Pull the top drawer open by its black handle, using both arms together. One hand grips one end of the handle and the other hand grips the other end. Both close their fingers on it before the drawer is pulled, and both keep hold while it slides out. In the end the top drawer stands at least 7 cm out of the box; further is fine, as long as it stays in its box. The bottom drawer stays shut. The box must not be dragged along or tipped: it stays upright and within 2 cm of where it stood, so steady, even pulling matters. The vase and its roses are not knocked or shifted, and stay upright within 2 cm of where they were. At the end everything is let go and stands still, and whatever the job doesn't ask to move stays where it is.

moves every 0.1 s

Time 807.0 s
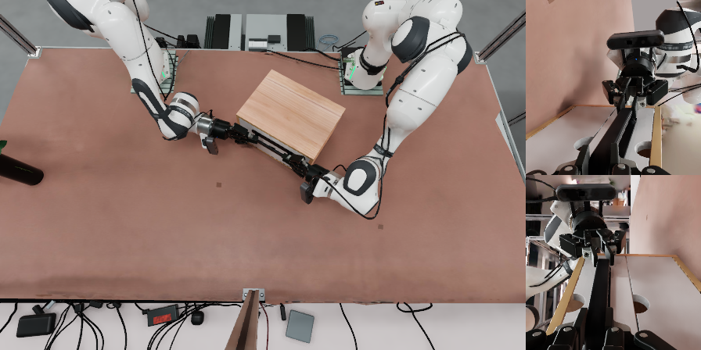C572 R499725359595500469500600500020e394617413 L524727343425526560480404517022e621640388

R496500494 L496500493
R492500488 L492500487
R488500481 L488500481
R484500476 L484500475
R482500472 L482500472
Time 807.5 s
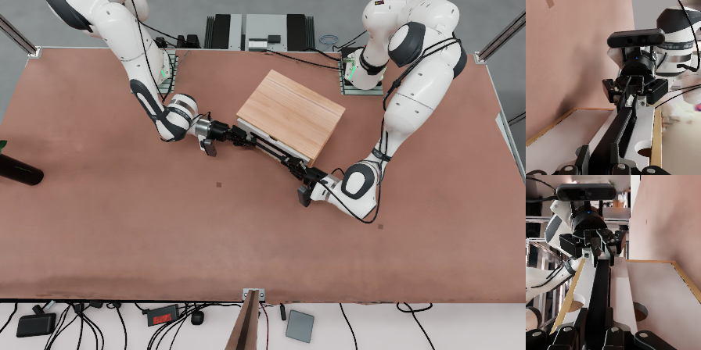C572 R497725356595500468500600500020e394617412 L522727340425526561480404517022e620644387

R481500470 L481500470
R480500470 L480500469
R485500476 L485501476
R486500478 L486501477
R487500480 L487501479
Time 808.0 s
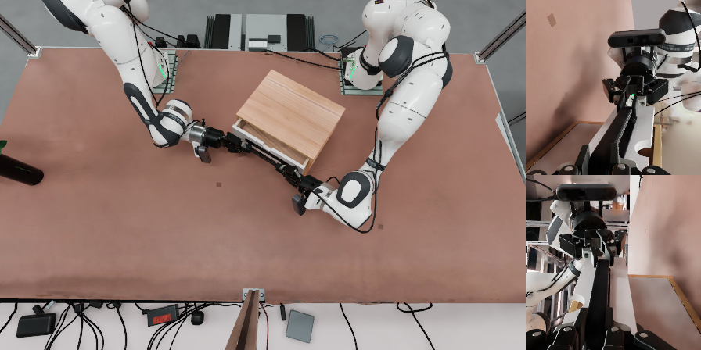C572 R493725349595500468499600499020e393618411 L517727333426526561480404517022e616653384

R488500480 L487501480
R489500483 L489501483
R490500484 L490501484
R491500485 L491501485
R491500485 L491501485
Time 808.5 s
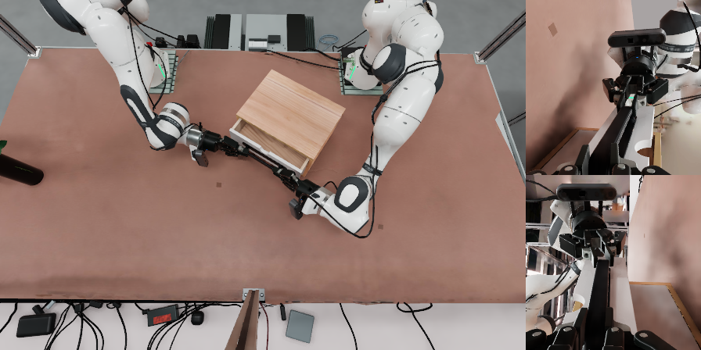C572 R490725345595500468499600499020e392618410 L514727329426526562480404517022e614659383

R491500485 L491501485
R491500486 L491501485
R492500486 L491501486
R493500488 L493501488
R494500490 L494501490
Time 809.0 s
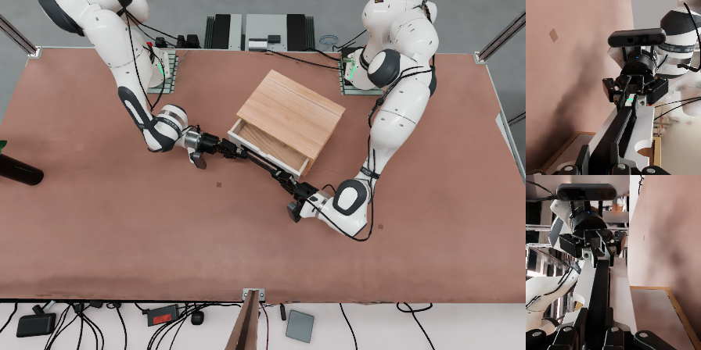C572 R489725343595500468499600499020e391619409 L513727327426526562480404517022e612663383

R495500492 L495501491
R496500493 L496501492
R497500494 L496501493
R497500495 L497501495
R498500496 L498501496
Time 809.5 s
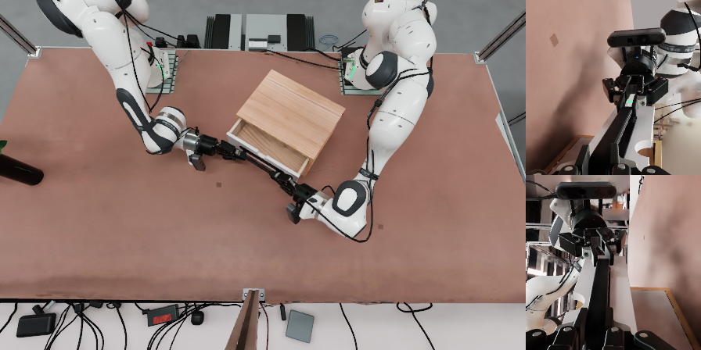C572 R488725342595500469499600499020e390619409 L512727325425526561480404517022e612665383

R499500497 L499501497
L499501498
hold
hold
hold
hold
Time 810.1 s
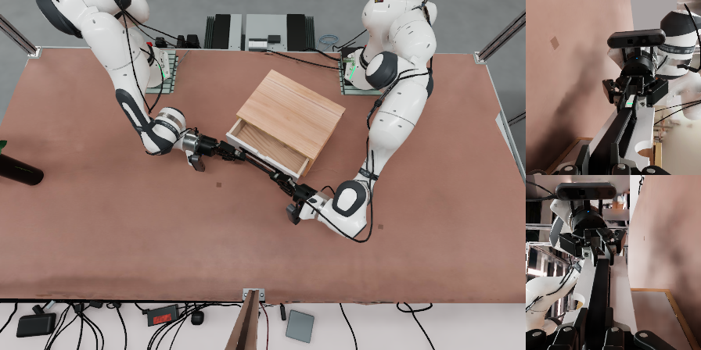C572 R487725341595500469499600499020e390619408 L512727325425526560480404517022e612665383

hold
hold
hold
R501500501501500499517 L501501501501499500514
R502500501501500499517 L501501501501499500514
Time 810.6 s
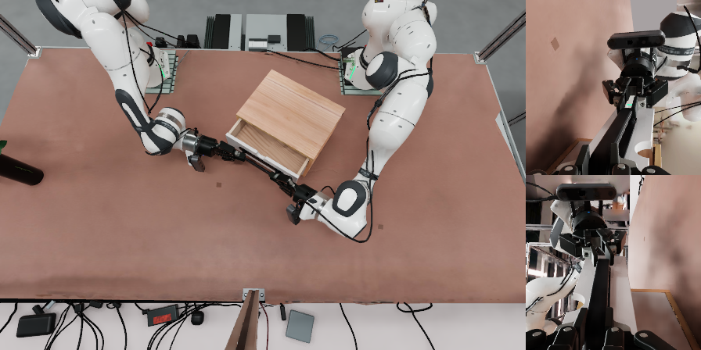C572 R487725341595500469500600499023e390620408 L511727324424526560479404516026e612665383

R502500501501500499517 L501501501501500500514
R502500502500500500511 L501499503500501501507
R501500505 L501497504
R501499506 L500496504
R500498505 L500496504
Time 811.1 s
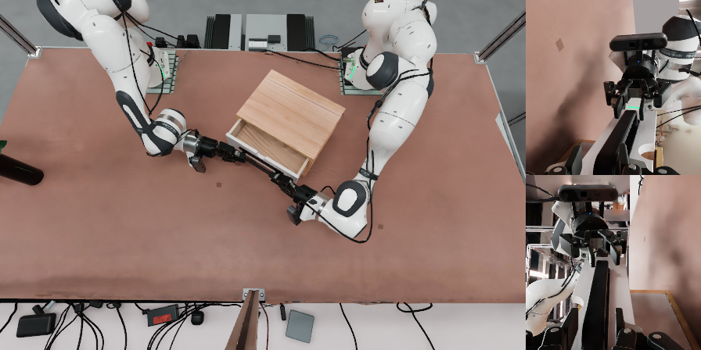C572 R488725340595500469501600501037e390620407 L512728324424526559478404515036e612665383

R499498504 L500496504
R498499503 L501497503
R498499503 L501497503
R498499503 L501498501
R490498505499500500540 L507498494497500495540
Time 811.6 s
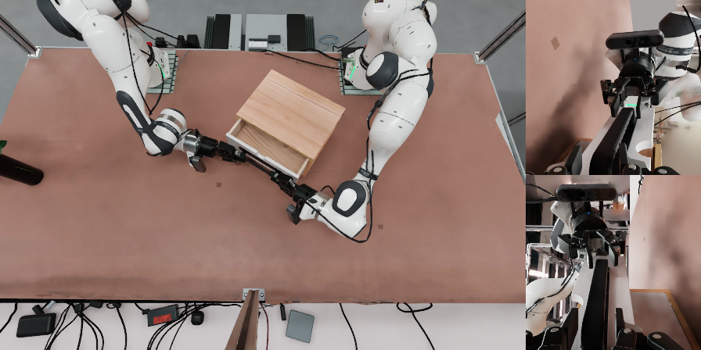C572 R488725341595500469500600500037e389620407 L512727325424526560480403516037e612665383

R482497507500500500540 L513498488494500491540
R471491509500500500540 L522495480489500484540
R463486510499500500539 L527493474486500479536
R468484509499500500527 L521492477488499481523
R470476510499499500514 L518486477487498479509
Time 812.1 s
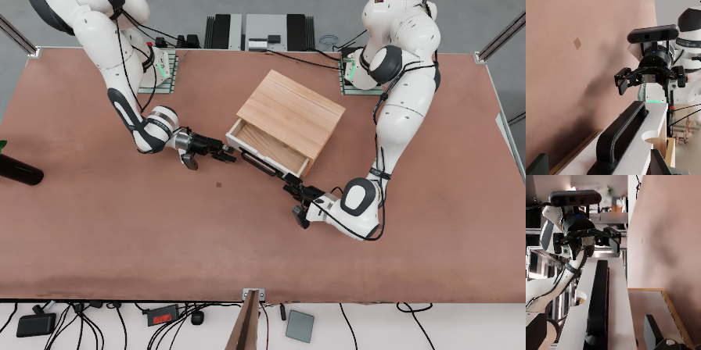C572 R479725342595500467500600501088e386617409 L519724319430542557467409526088e612658384

R473470511 L515484478486498477500
R478466511 L512482482487498477500
R481463509 L510479486487498478500
R487471508 L506485490490498484500
R492481506 L504494493494498489500
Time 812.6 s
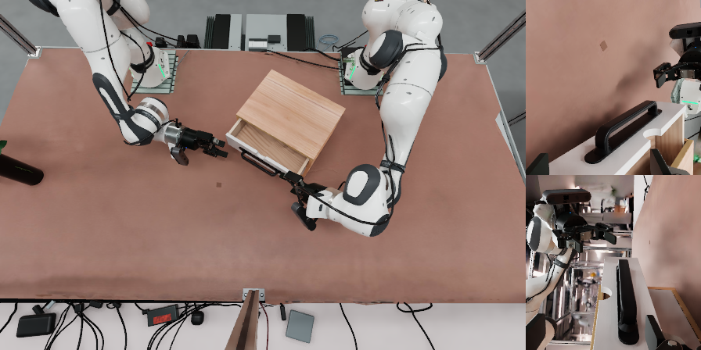C572 R473715344595500468500600498089e382610416 L523715315440563550450422538088e610649387

R495490505 L503503495497497493500
R497496503 L503509495498497495500
R497498502 L503510495499497495500
R497497501 L502507495498497496500
R498497500 L501503496498498496500
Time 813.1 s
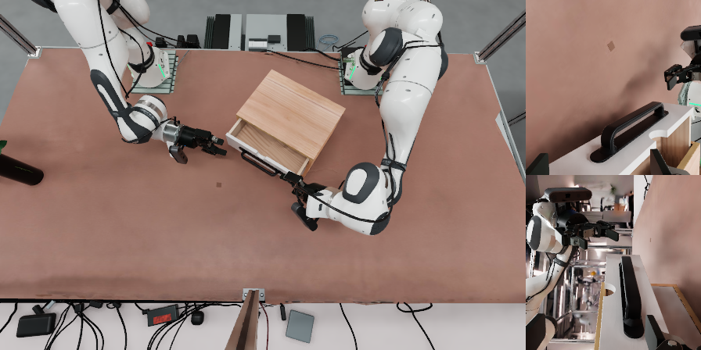C572 R472714345595500468500600499089e381609417 L524717314442565549447424538088e609647388

R498496500 L500501498499499497500
R500496500
R500497500 L500498500
hold
hold
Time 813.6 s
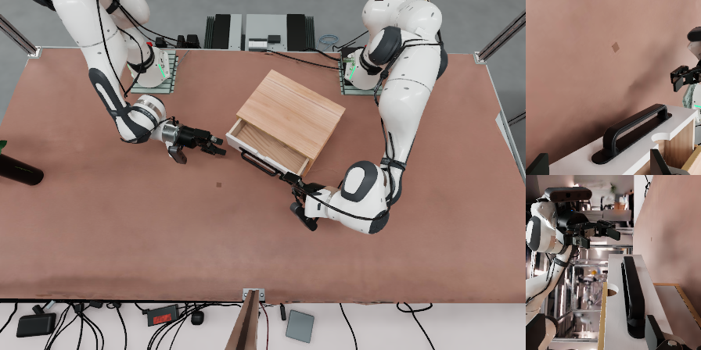C572 R472713345595500469500600500089e381609418 L524717313443567548445426539088e609647388

hold
hold
hold
hold
hold
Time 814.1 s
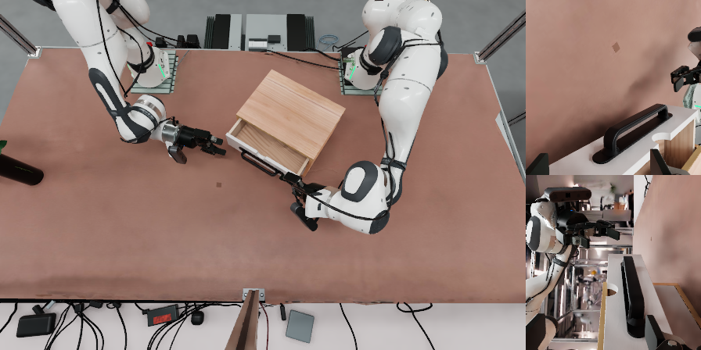C572 R471713345595500469500600500089e381609418 L524717313443567547445426539088e609647388

hold
hold
hold
hold
hold
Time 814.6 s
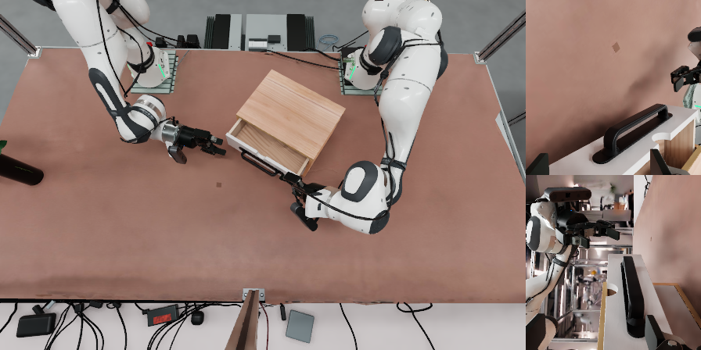C572 R471713345595500469500600500089e381609418 L524717313443567547445426539088e609647388

hold
hold
hold
hold
hold
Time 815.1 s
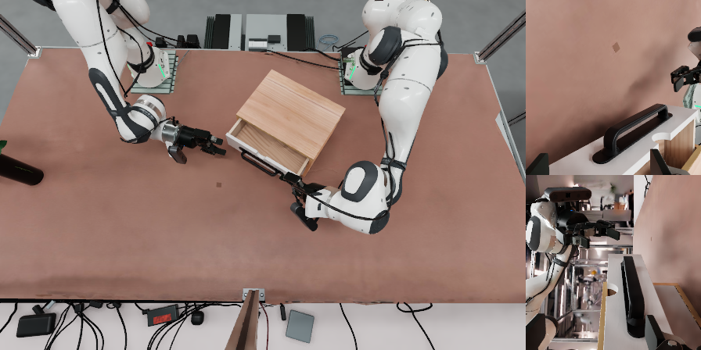C572 R471713345595500469500600500089e381609418 L524717313443567548445426539088e609647388

done
